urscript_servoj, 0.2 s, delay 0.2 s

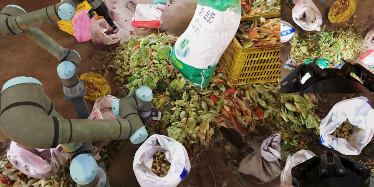R joints 93 -100 132 -122 -94 -150, 347 -220 432, -1 -8 -100, -45 -89 7, 20. L joints 72 -126 111 -104 -81 -15, 378 412 749, 49 1 -87, 0 100 1, 88. Camera 135 -687 1368, 24 60 -76, 93 -36 1
servoj([1.6188, -1.7525, 2.3056, -2.1232, -1.6488, -2.6111]) # right
rq_move(198) # right
servoj([1.2634, -2.2072, 1.9385, -1.8108, -1.4212, -0.2539]) # left
rq_move(0) # left

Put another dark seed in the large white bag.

servoj([1.3859, -1.8307, 2.2040, -1.9603, -1.6668, -2.7608]) # right
rq_move(230) # right
